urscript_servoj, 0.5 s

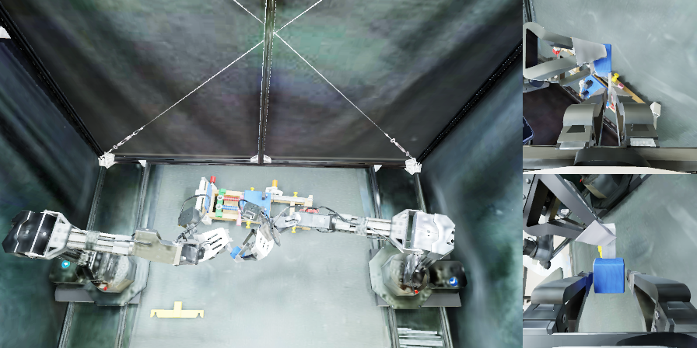R joints -16 9 16 67 33 -32, 31 64 190, -30 77 -56, 72 -20 -66, 38. L joints -4 -16 31 29 51 -131, 50 103 208, 34 -47 -82, -29 77 -56, 3. Camera -215 28 1236, 44 -2 -90, 1 -100 3
servoj([-0.2838, 0.1575, 0.2741, 1.1687, 0.5739, -0.5569]) # right
rq_move(95) # right
servoj([-0.0632, -0.2785, 0.5380, 0.5000, 0.8816, -2.2874]) # left
rq_move(241) # left

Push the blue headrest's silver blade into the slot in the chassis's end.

servoj([-0.2861, 0.1578, 0.2757, 1.1727, 0.5767, -0.5639]) # right
rq_move(171) # right
servoj([-0.0632, -0.2784, 0.5382, 0.5005, 0.8814, -2.2886]) # left
rq_move(179) # left
